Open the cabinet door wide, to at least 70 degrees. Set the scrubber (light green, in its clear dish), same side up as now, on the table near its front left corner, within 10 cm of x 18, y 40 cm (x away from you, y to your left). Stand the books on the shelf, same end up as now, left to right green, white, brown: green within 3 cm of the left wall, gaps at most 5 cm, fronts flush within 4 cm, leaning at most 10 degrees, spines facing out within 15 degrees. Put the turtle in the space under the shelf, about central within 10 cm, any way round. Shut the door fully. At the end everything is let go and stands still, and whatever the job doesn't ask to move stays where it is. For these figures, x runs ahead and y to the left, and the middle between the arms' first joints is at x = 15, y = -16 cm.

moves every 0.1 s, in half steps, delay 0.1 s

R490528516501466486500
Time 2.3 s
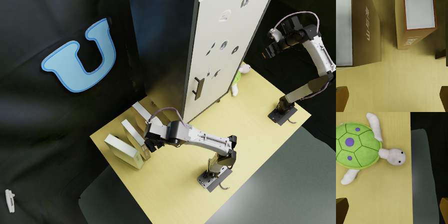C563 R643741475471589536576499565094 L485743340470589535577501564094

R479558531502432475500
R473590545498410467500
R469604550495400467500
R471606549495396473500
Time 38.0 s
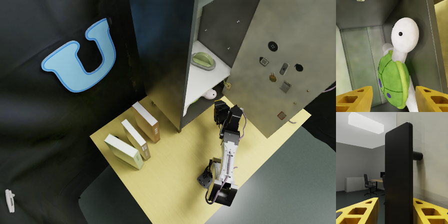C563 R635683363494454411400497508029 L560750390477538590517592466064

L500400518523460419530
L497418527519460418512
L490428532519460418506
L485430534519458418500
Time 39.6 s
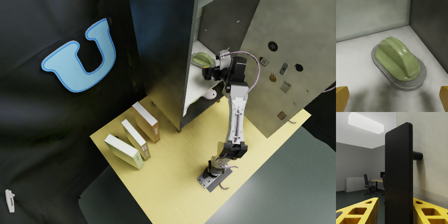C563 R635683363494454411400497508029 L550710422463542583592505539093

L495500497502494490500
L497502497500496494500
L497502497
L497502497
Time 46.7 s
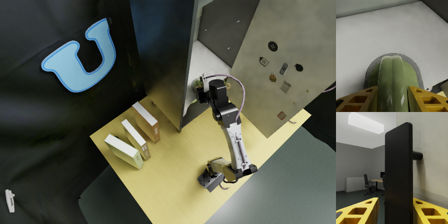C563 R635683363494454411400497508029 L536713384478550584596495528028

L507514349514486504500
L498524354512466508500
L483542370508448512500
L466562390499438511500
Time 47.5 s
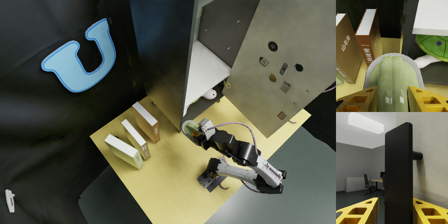C563 R635683363494454411400497508029 L524735342432545557565501576028

L410604417481456503500
L414600413483468502500
L422590401487482503500
L431584398491496505500
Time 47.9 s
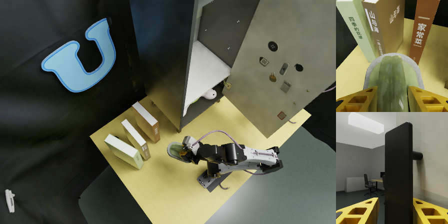C563 R635683363494454411400497508029 L508755322418551526534507594028

L439584389494506508500
L449586386496514511500
L462584379500518516500
L474584377503518521500
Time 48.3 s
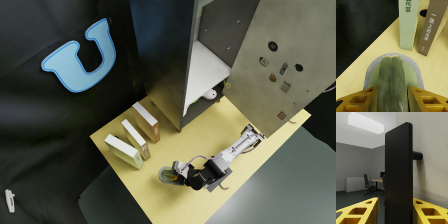C563 R635683363494454411400497508029 L500771299417553516523508597028

L486588388502516524500
L493590400504512526500
L497586442505512522500
L499580472506510516500
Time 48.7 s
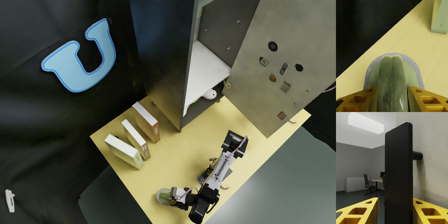C563 R635683363494454411400497508029 L498791277415549517521504598028

L500562503508510512500
L499550514511508509500
L497528515508508509500
L496514511508506509500
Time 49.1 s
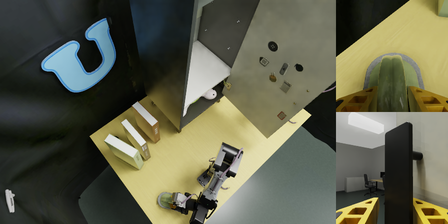C563 R635683363494454411400497508029 L499805276414547520523501597028

L495502507507506508500
L498500507507504505500
L497500505507504505500
L497500505505504503500
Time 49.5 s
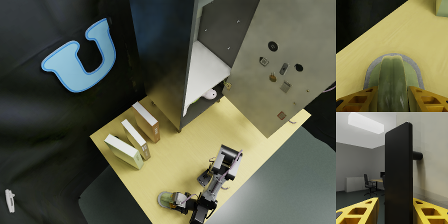C563 R635683363494454411400497508029 L499805276413545521524502597028

L497500505505504503500
L497500505505504503500
hold
hold
hold
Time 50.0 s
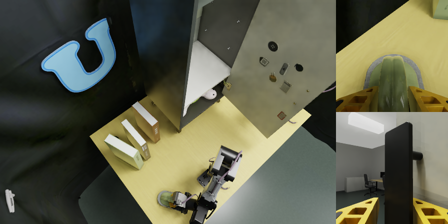C563 R635683363494454411400497508029 L499805277413543523526501597028

L499500496
L499500496
L499500496
L499500496
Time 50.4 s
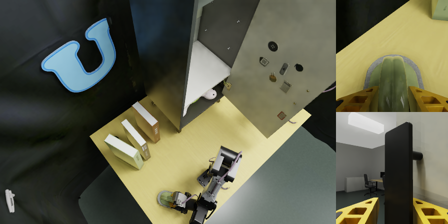C563 R635683363494454411400497508029 L498805277413543524526501596028

L499500496500498500528
L499500496499498498528
L500498497500498500516
L499494498
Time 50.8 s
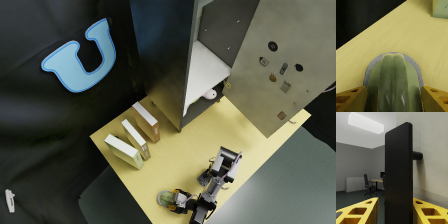C563 R635683363494454411400497508029 L499806277414545523526499597055

L499494498
L497494500
L502466506504500499500
L507438515513500494500
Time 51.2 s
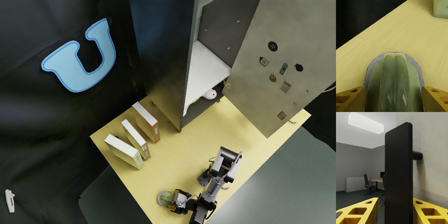C563 R635683363494454411400497508029 L499805278414545524525496597056

L495406507507500496500
L479390494496502498500
L457388508499508493500
L440392528502516487500
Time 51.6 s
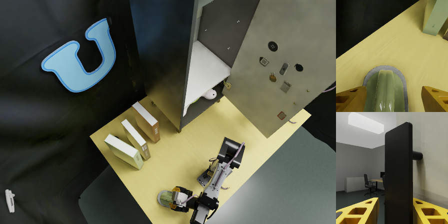C563 R635683363494454411400497508029 L498789280416547528526489596056

L423394545504520480500
L417396553505520478500
L413398559505516478506
L413406559506510476506
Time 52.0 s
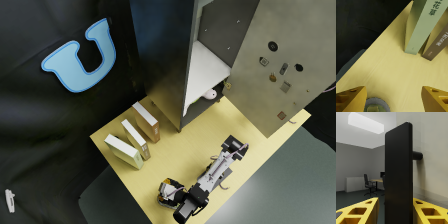C563 R635683363494454411400497508029 L486772288425553540538485591057

L416412562505506475500
L414412563503502476500
L410416564499498480500
L406420565494496481500
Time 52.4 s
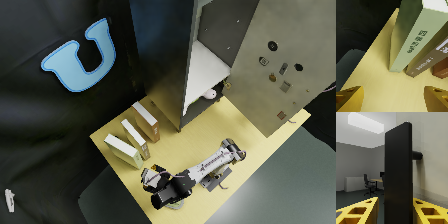C563 R635683363494454411400497508029 L472755300434559547544479587061

L398436569488494484500
L392448571482494489500
L388472578478494493500
L385488581472494495500
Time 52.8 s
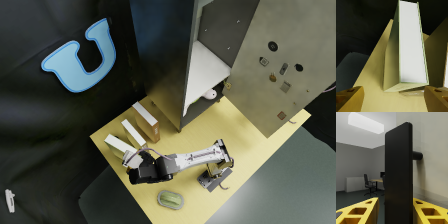C563 R635683363494454411400497508029 L452741316439565545547484587061

L390504584472494498500
L394514586472496501500
L421518565476496502500
L440520547481496503500
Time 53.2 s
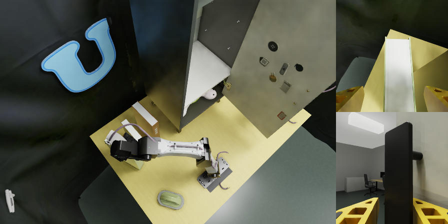C563 R635683363494454411400497508029 L437741331440570539549494587061

L467512517487494500500
L483506504491494502500
L492504499493496501500
L493504501
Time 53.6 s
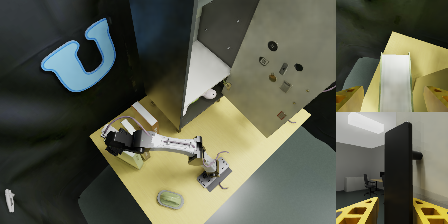C563 R635683363494454411400497508029 L432743335439571535548498588061

L494504502
L495504504
L495506504
L495506504
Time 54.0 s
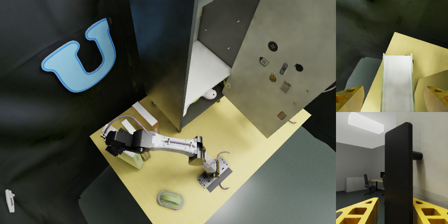C563 R635683363494454411400497508029 L432742335438571533548500588061

L496504501
hold
hold
hold
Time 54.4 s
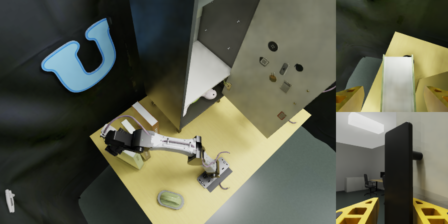C563 R635683363494454411400497508029 L431743335439572533547500588061

hold
L497516505
L491530511501502502500
L490550513
L498558513500502494500
L503542510
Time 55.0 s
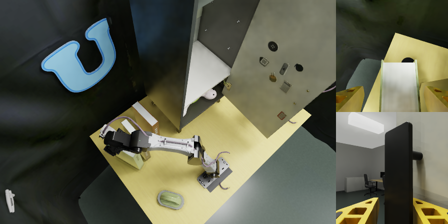C563 R635683363494454411400497508029 L428749337438571533548501587061

L504530507
L505522503
L508512501
L510498499
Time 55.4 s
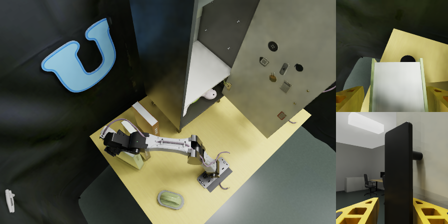C563 R635683363494454411400497508029 L426756338440572534549500587061

L511496501
L513494500
L513492500
L511490498
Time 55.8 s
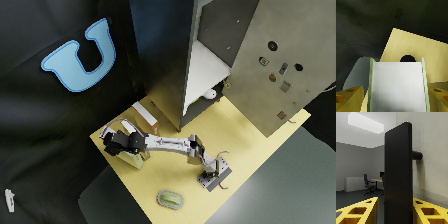C563 R635683363494454411400497508029 L426757338440572534549500587061

L511490498
L510488499
L507488499
L504492499
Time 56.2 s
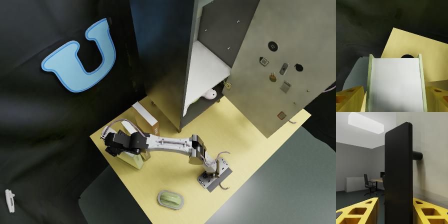C563 R635683363494454411400497508029 L428755338439572534549500587061

hold
L500504500
L500504500
hold
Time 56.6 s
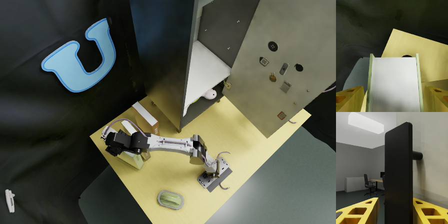C563 R635683363494454411400497508029 L428755338439572534549500587061

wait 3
L500502500500502500460
L500502500500502500460
L500502500500502500460
L500502500500502500460
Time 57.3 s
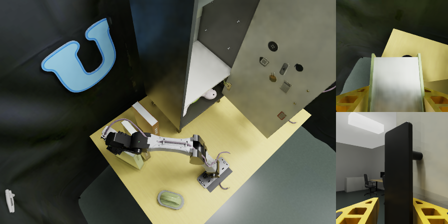C563 R635683363494454411400497508029 L428755338439572534549500587043

L500502500500500500460
L505492503500508497490
L511484506500514494490
L508476506500522494490
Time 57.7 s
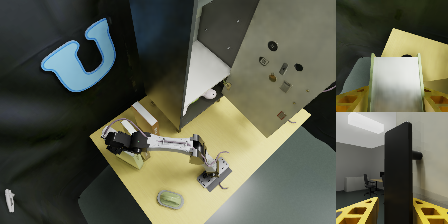C563 R635683363494454411400497508029 L429755338441573534549500587043

L490470506503528503490
L478474505502532509490
L477478498502532509490
L472482492502530511490
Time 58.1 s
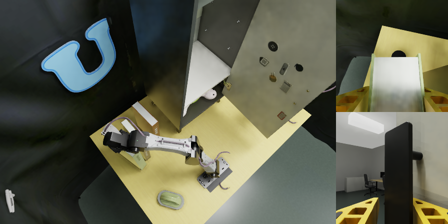C563 R635683363494454411400497508029 L431752340449575542561498579043

L466484495503528516490
L469492495502522514490
L475500495502518511490
L486512496502512506490
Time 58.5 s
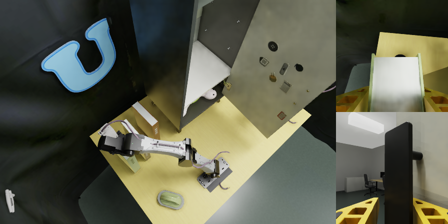C563 R635683363494454411400497508029 L427751339450573547569500573043

L493522495503508503490
L498524494
L508516491503502497490
L509502492
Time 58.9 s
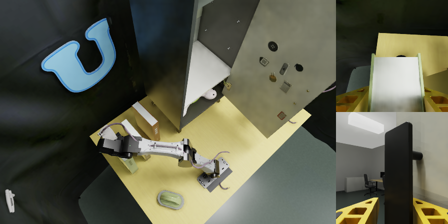C563 R635683363494454411400497508029 L425755340450572549571501570043

L508502493
L505502493
L503502492
L503502492
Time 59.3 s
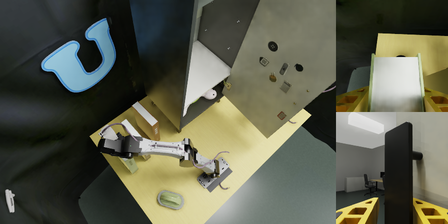C563 R635683363494454411400497508029 L426755340450571549572501570043

L503502492
L503502492
L503502495
L503502495
L503504497
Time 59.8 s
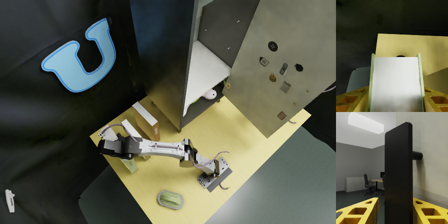C563 R635683363494454411400497508029 L426755339450571550572501570043

L500502497
L500504497
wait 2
L500502497499498498518
L500502497499500498518
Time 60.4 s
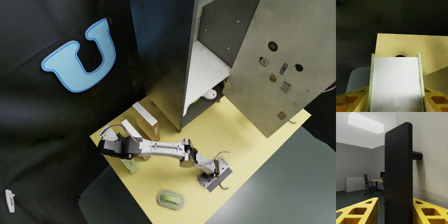C563 R635683363494454411400497508029 L426755339451571551572500569044

L499500498500500500516
L490496501
L491494502
L493496504
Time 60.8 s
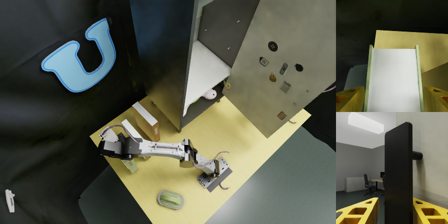C563 R635683363494454411400497508029 L427756338452572550572499570060

L509486498499500498500
L520476493500502494500
L520460486
L507454484
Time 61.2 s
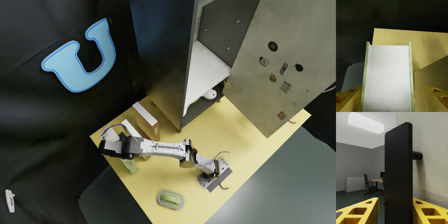C563 R635683363494454411400497508029 L431751337454574550571497570060

L492458488503504510500
L483462496506508516500
L489464496512510516500
L493466492516512518500
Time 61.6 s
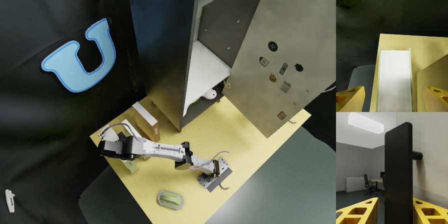C563 R635683363494454411400497508029 L429743335449569551571501570060

L506474482521512516512
L529476478526512515512
L547462478530512519508
L555452481531512524500
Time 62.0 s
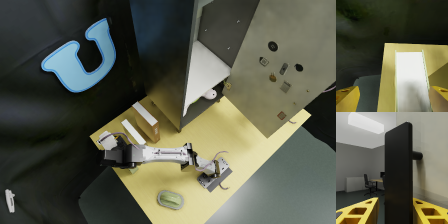C563 R635683363494454411400497508029 L428742328443558558572502569072

L559460483534512521500
L561474482535510520500
L561488482537508516500
L565494484537506513500
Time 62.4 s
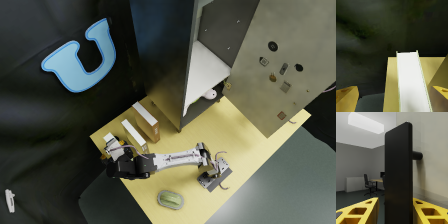C563 R635683363494454411400497508029 L434737322435538565572506569073

L566496485536506511500
L566500485535506510500
L565506484531506508500
L562516483528506505500
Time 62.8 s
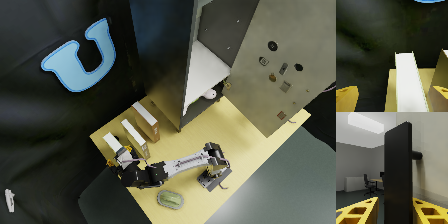C563 R635683363494454411400497508029 L441736317430519569571508570073

L556528486527506501500
L555536487524504498500
L544538493521504490500
L536532496516504488500
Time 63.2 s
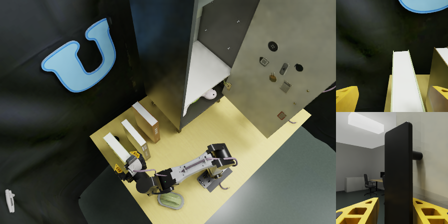C563 R635683363494454411400497508029 L448740313429509570570506571073

L525516502511504491500
L518508506508504493500
L514502507505504496500
L514502507
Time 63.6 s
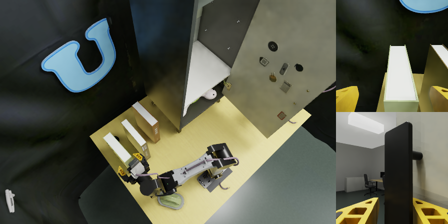C563 R635683363494454411400497508029 L450742312430508571571501571073

L512502505
L511502506
L508502503
L505502503
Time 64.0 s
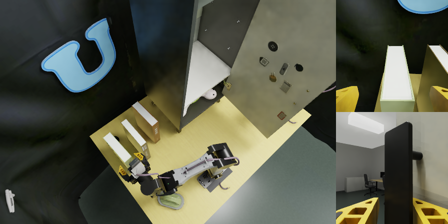C563 R635683363494454411400497508029 L451742313430508571571500570073

hold
hold
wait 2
L485514507500498506500
L471528515498496510500
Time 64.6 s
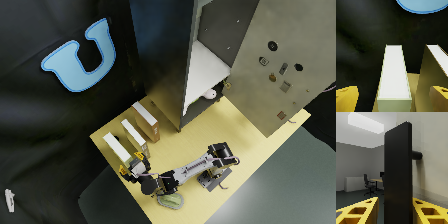C563 R635683363494454411400497508029 L451742313430506572572502570073

L460556524
L452588533503496492500
L452602536507498486500
L455598533505496488500
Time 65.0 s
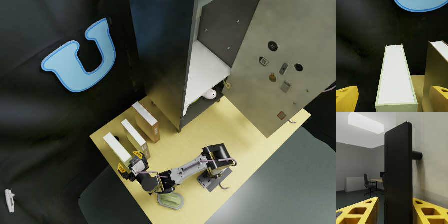C563 R635683363494454411400497508029 L447750317431504572572506569073

L464584528505496488500
L468572525504496486500
L476554518502496490500
L480542514502496493500
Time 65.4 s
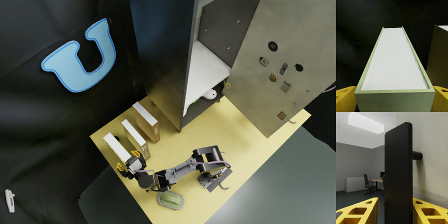C563 R635683363494454411400497508029 L444759321431506572572502569073

L484532512500498494500
L484528509502498493500
L485524507
L487522509
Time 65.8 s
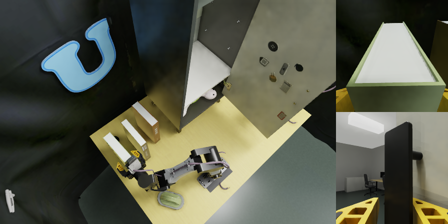C563 R635683363494454411400497508029 L443761321431506572572502569073

L488520508
L488520508
L490516506
L493508504
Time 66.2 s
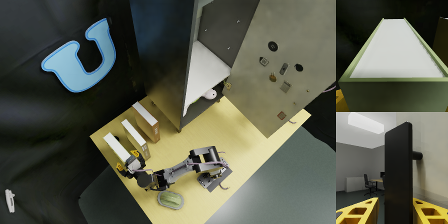C563 R635683363494454411400497508029 L442763322431507572572500569073

L496500501
hold
hold
hold
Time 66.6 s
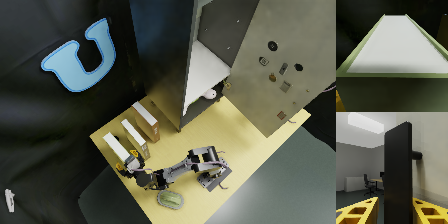C563 R635683363494454411400497508029 L442764322430507571571499570073

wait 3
L500498500498500501460
L500498500498500501460
L500496500498500501460
L500498500498500501460
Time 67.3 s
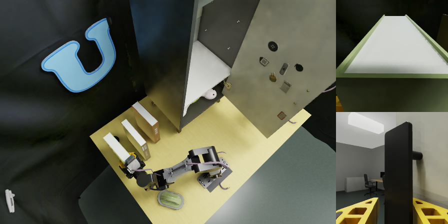C563 R635683363494454411400497508029 L442764322430507571571499570043

L500498500498500501460
L500498500498500501460
L499478498500498494490
L497458497504498489490
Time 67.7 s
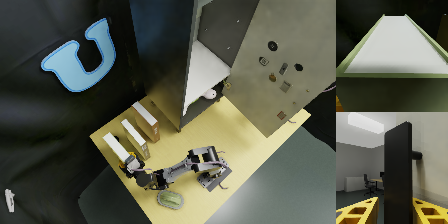C563 R635683363494454411400497508029 L441763322430508571571499570043

L504422486502488490490
L513394478500482497490
L537356466495466507490
L553326454492454515490
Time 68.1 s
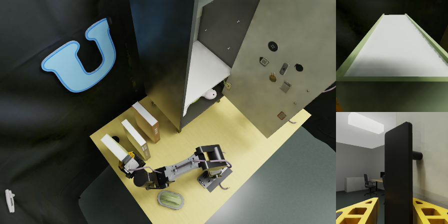C563 R635683363494454411400497508029 L443759321428516567566488574043

L572310452489444520490
L582314451487438522490
L583332452489436520490
L584346457489438520490
